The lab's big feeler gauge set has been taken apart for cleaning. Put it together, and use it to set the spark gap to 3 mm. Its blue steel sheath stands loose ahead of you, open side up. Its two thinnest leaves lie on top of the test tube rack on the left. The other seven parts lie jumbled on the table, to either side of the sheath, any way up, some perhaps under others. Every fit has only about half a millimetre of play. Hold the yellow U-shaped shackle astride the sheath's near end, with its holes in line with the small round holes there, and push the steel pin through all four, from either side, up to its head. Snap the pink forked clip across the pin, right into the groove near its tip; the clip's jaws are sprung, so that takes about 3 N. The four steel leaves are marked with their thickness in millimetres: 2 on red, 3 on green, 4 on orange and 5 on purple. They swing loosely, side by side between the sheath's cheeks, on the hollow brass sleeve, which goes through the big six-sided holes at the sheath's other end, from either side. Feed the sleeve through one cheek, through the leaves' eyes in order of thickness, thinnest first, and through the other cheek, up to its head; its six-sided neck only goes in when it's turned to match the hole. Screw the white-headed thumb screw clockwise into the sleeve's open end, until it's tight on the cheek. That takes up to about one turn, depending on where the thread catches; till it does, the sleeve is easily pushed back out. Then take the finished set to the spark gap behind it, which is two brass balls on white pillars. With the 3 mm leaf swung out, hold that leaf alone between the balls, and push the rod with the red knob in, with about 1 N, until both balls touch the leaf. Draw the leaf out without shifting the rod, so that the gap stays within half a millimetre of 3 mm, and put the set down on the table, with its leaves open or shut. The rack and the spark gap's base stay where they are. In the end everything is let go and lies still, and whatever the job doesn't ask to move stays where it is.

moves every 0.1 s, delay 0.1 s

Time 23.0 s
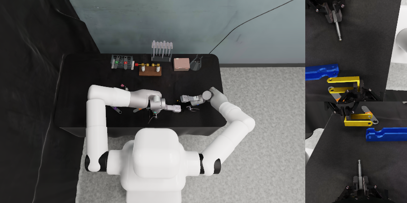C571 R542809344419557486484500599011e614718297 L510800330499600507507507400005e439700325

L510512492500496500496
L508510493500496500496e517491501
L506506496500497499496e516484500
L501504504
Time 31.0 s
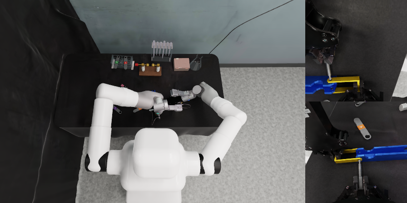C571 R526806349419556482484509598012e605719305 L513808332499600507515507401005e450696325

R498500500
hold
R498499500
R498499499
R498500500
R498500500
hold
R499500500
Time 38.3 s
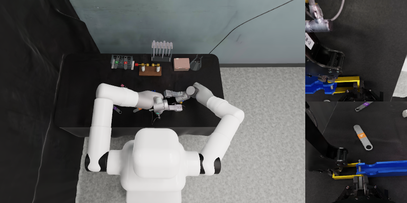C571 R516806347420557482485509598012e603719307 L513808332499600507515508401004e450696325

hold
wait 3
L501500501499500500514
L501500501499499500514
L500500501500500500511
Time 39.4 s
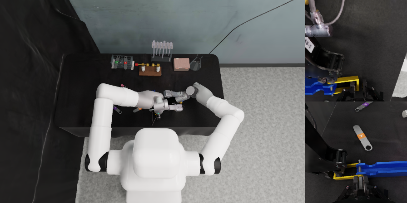C571 R516806347420557483485509598012e603719307 L513808332499600507515507401017e449695325

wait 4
L500488500
L500477500
L491475505501504502513
L480480507502508506513
L471486509502511508508e498473496
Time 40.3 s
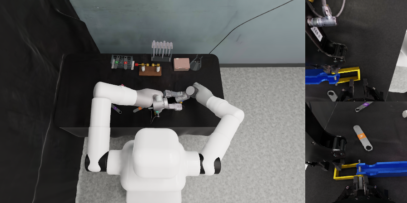C571 R516806347420557482485509598012e603719307 L509800333495600507509508401027e448690324

L467490510502512508500e499472495
L471492510502510508500
L472494511501509507500
L470495515501509506500
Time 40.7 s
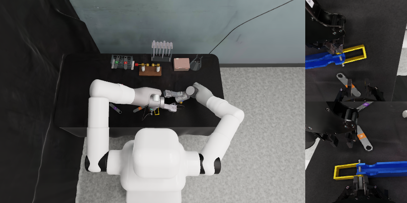C571 R516806347420557482485509598012e603719307 L497798337485598510492509401028e447681322

L467494518501509507500
L478496512501505505500
L480497513501504504500e489499500
L475498516500506504500e485501500
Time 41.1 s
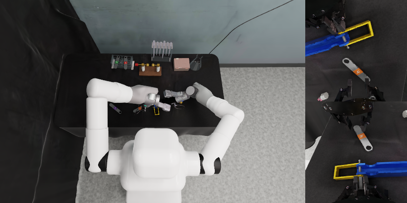C571 R516806347420557482485509598012e603719307 L486796344479597514481510402028e446676321

L471499519500505504500
L480499514500504503500
L480498516500504503500e488503500
L476499521500505504500e484506501
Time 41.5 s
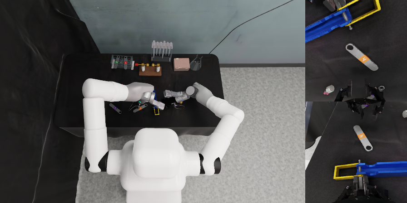C571 R516806347420557482485509598012e603719307 L476795351474595515473508404028e442676320

L473501522499503503500
L483500514500503502500
L482499518501503503500
L479500523500504503500e487509501
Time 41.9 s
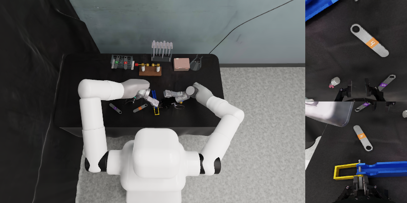C571 R516806347420557482485509598012e603719307 L468796357472595516469507405028e438677321

L473500527500504504500e483513502
L484502515
L486502517499502502500
L481502524499504503500
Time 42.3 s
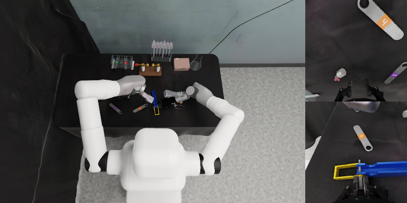C571 R516806347420557482485509598012e603719307 L460796366468593517464505407028e434680321

L477502529500504504500e489517503
L485502520500502502500e485519502
L491506518499501500500
L490505524499503501500
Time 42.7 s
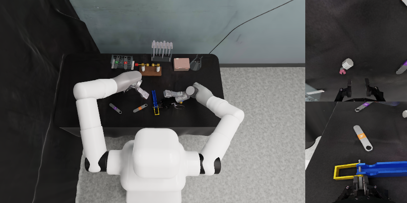C571 R516806347420557482485509598012e603719307 L452797377465592518459502409028e431685322

L488504525500502502500e498519503
L490504520500501502500e494521502
L497505511
L499506508500501500500
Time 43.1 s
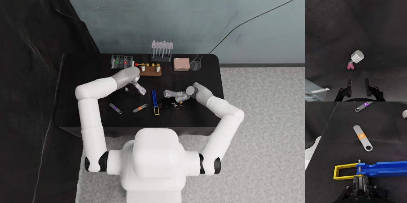C571 R516806347420557482485509598012e603719307 L448798385463591519457501410028e431691323

L498507508
L499508507e496517501
L499506506e494518500
L501507503499500499500
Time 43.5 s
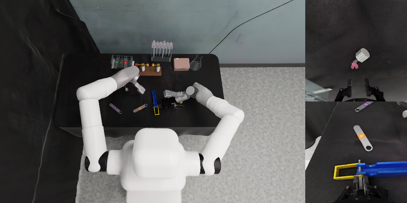C571 R516806347420557482485509598012e603719307 L446800388462590520455501410028e431695323

L500506504
L500505505
L501505504
L502503503e499508500
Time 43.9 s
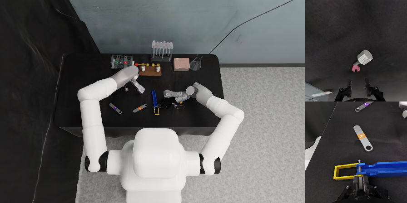C571 R516806347420557482485509598012e603719307 L445803389462591519456500410028e431699323

L502501501e498506500
L503501499
hold
L502500500
